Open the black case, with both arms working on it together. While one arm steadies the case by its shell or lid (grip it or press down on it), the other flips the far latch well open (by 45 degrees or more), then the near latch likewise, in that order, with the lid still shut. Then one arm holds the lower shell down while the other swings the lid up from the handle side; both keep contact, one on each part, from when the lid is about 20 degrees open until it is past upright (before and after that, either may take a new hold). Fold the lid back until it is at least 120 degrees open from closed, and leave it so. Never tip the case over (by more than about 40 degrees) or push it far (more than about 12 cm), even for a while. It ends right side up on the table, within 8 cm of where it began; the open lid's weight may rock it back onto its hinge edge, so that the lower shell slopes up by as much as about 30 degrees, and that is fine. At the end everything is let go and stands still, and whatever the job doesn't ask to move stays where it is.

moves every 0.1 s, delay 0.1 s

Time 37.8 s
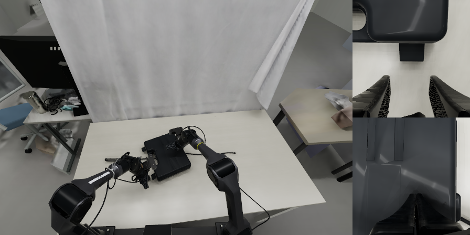C550 R502721377470592525590518541000 L465722332521597510540501409043

R497482503 L479498521504504490515
R497478503 L475498527505505488508
R491473501503500501514 L477497530505506486511
R485469499504501501506 L480497532506506485511
R483468499505501501500 L484498530505506486506
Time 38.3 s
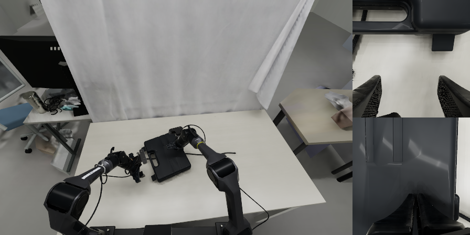C550 R502720376471593522590518541005 L456721341534593515538501408064

R472467494507501501500 L489496532505506486512
R464467491508500500506 L493495532504507485512
R458467488508501500506 L495495533504507484506
R455470487508501500510 L498495534505507484512
R456472486508501500507 L500494536505507484511
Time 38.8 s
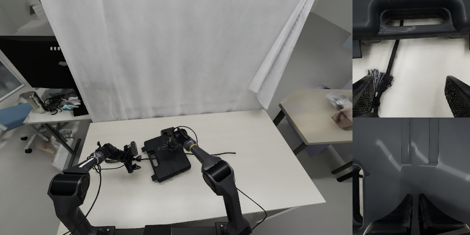C550 R491715371475593525590513542008 L449720356550584520533503406081

R456475486508501500500 L503494537505507484506
R457484486508502499510 L507493538504507484511
R458492487508502498510 L509493538504507484511
R462496488508502498506 L510493535504506485506
R471495492506501500500 L509493525503505487500
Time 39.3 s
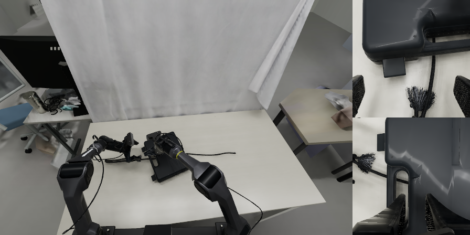C550 R475712363480592533591505542022 L448720372566572522527505404099

R478498496506501501505 L508494512502504491500
R483500499505501501505 L507494503501503494500
R486501501505501502500 L506495500500503496500
R486499502505501502500 L505495499500502497500
R486494502505500503500 L505495499500502497500
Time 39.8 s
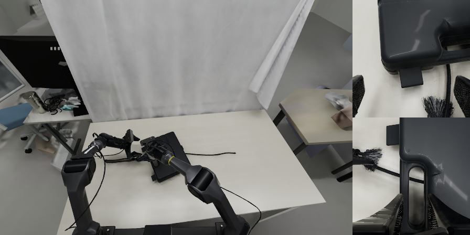C550 R470718360485592536591499541027 L449720377571567522525506403099

R488494503505500504500 L504496498500502497500
R490494504505500505500 L504496498500502497500
R491495505504500505500 L504496498500502497500
R492497503503499504500 L505496498500502497500
R493498503503499504500 L505496498499502497500
